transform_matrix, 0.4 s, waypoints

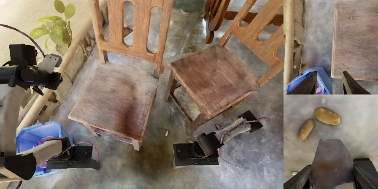R 85 -458 128, 2 18 -98, -100 3 -2, 49. L 267 311 780, 53 -5 -85, -30 -95 -12, 30. Camera -134 -44 1367, 47 -1 -88, -2 -100 0
right matrix: -0.025 -0.999 0.021 0.085 -0.984 0.028 0.178 -0.458 -0.178 -0.016 -0.984 0.128; gripper: 0.049
left matrix: 0.796 -0.296 0.529 0.267 -0.316 -0.947 -0.054 0.311 0.517 -0.125 -0.847 0.780; gripper: 0.030

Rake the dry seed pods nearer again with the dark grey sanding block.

right matrix: -0.031 -0.999 0.023 0.086 -0.983 0.034 0.179 -0.459 -0.179 -0.018 -0.984 0.128; gripper: 0.007
left matrix: 0.796 -0.296 0.528 0.267 -0.316 -0.947 -0.054 0.311 0.517 -0.124 -0.847 0.780
